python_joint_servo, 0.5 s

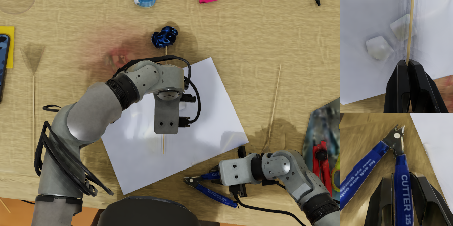R joints -29 -67 49 -2 20 -15 61, 147 -118 12, -24 69 -68, 96 25 -8, 17. L joints -98 21 -103 43 4 -35 -63, 305 18 24, 0 3 -100, -12 99 3, 2. Camera 147 15 848, 15 -2 -99, 14 -99 4
right.servo_j([-0.512, -1.174, 0.856, -0.034, 0.352, -0.261, 1.067])
right.gripper.move(0.017)
left.servo_j([-1.712, 0.365, -1.790, 0.758, 0.067, -0.616, -1.095])
left.gripper.move(0.002)

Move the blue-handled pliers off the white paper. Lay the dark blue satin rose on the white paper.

right.servo_j([-0.515, -1.174, 0.849, -0.031, 0.347, -0.259, 1.057])
right.gripper.move(0.000)
left.servo_j([-1.710, 0.364, -1.789, 0.773, 0.070, -0.619, -1.095])
left.gripper.move(0.000)
